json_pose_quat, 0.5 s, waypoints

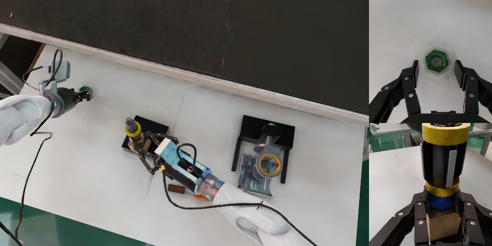R 456 187 121, 41 87 -27, 91 -42 0, 35. L 599 432 41, 56 12 -82, 21 -98 0, 53. Camera 232 5 931, 34 7 -94, 20 -98 0
{"right": {"position": [0.456, 0.187, 0.121], "rotation": [0.324, -0.671, -0.428, -0.511], "gripper": 0.035}, "left": {"position": [0.599, 0.432, 0.041], "rotation": [0.030, -0.949, -0.099, -0.298], "gripper": 0.053}}

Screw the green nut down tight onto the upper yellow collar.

{"right": {"rotation": [0.324, -0.671, -0.427, -0.512], "gripper": 0.000}, "left": {"position": [0.610, 0.434, 0.022], "rotation": [0.034, -0.948, -0.111, -0.298], "gripper": 0.055}}
